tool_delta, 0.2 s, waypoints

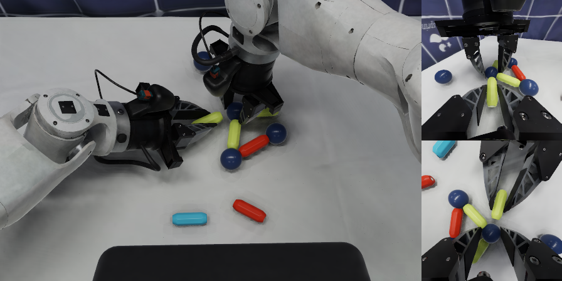R 28 827 489, -16 98 -13, -63 -1 77, 34. L -25 826 465, 80 50 33, 37 0 -93, 19. Camera 854, -2 89 46, 100 2 0

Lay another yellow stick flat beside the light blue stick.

R499499502500500500487 L501499497500500500487
